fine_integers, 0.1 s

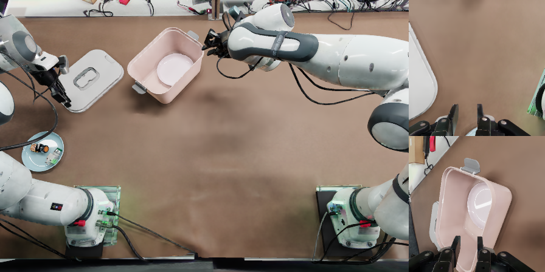R 572 41 253, 24 65 -72, -25 -68 -69, 24. L 411 630 139, -40 -18 -90, -79 -42 44, 26. Camera -46 37 1051, 32 2 -95, 0 -100 -2
57163,4102,25337,-23454,4217,-1630,2422,41081,62966,13891,23479,-14201,-3577,2566

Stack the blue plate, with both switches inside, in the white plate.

57161,4105,25337,-23466,4202,-1624,2406,38550,70604,11639,19773,-19303,-4739,2613
